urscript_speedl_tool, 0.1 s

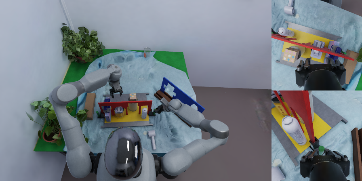R 181 1316 650, -40 87 30, 60 0 80, 21. L -139 1092 655, 0 100 -1, -94 0 -34, 51. Camera 1397, 1 84 55, 100 -1 0

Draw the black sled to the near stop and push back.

speedl(in_tool([-0.030, -0.042, -0.017, 0.00, 0.00, 0.00]), a=5) # right
rq_move(214) # right
speedl(in_tool([0.000, 0.000, 0.000, 0.00, 0.00, 0.00]), a=5) # left
rq_move(124) # left
